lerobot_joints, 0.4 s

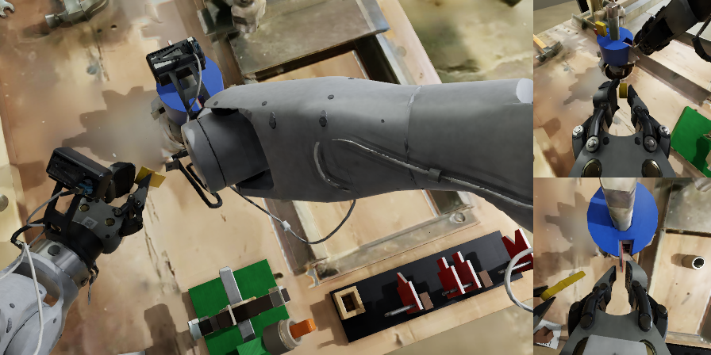R joints 34 -96 -49 -76 77 37 11, 547 32 116, 53 9 -85, 16 -99 0, 15. L joints -39 -69 87 -109 -27 -3 54, 487 147 132, 66 -65 -38, -70 -71 0, 13. Camera 223 42 798, 30 -9 -95, -29 -96 0
{"right_j1.pos": 33.5, "right_j2.pos": -96.0, "right_j3.pos": -48.5, "right_j4.pos": -76.5, "right_j5.pos": 77.0, "right_j6.pos": 37.1, "right_j7.pos": 10.7, "right_grip.pos": 13, "left_j1.pos": -38.8, "left_j2.pos": -68.7, "left_j3.pos": 87.4, "left_j4.pos": -108.5, "left_j5.pos": -26.7, "left_j6.pos": -3.4, "left_j7.pos": 53.7, "left_grip.pos": 10}

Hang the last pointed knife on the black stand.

{"right_j1.pos": 32.1, "right_j2.pos": -96.6, "right_j3.pos": -49.0, "right_j4.pos": -75.1, "right_j5.pos": 76.7, "right_j6.pos": 36.6, "right_j7.pos": 10.6, "right_grip.pos": 0, "left_j1.pos": -38.8, "left_j2.pos": -68.7, "left_j3.pos": 87.4, "left_j4.pos": -108.5, "left_j5.pos": -26.7, "left_j6.pos": -3.4, "left_j7.pos": 53.7, "left_grip.pos": 0}
